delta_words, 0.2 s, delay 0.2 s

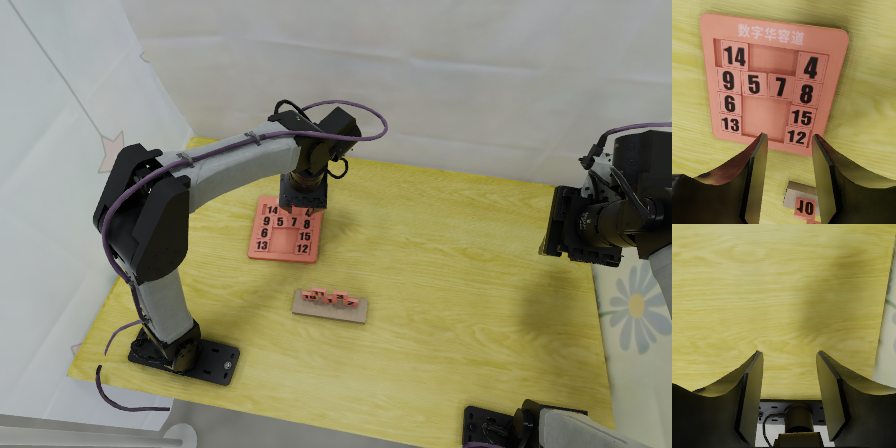R 355 570 276, 8 89 45, 98 2 -21, 45. L -72 689 430, -15 93 35, 99 15 2, 36. Camera 781, 0 87 49, 100 0 0

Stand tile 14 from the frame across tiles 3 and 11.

R right 0 tipaway 0 open 1 L left 36 down 25 away 36 tipnear 15 cw 4 tipright 4 close 1
